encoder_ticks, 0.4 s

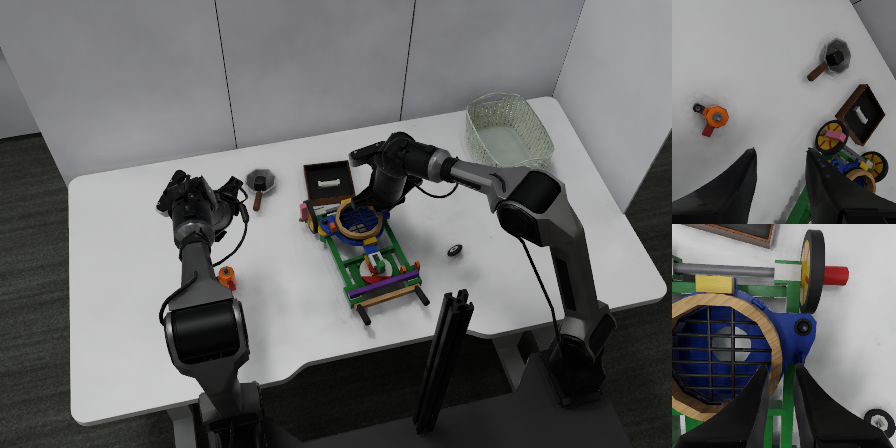R joints 40 119 -96 -10 62 31, 376 -41 111, 22 1 -98, 20 -98 4, 16. L joints 5 78 -60 -15 50 -37, 334 269 210, 44 -18 -88, 61 -66 44, 31. Camera -433 230 1231, 57 -12 -81, -21 -98 0
2503,3406,950,1932,2750,2404,16,2104,2933,1367,1882,2613,1632,31

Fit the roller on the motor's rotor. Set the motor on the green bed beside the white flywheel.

2507,3391,942,1938,2756,2405,15,2104,2933,1367,1882,2613,1632,32
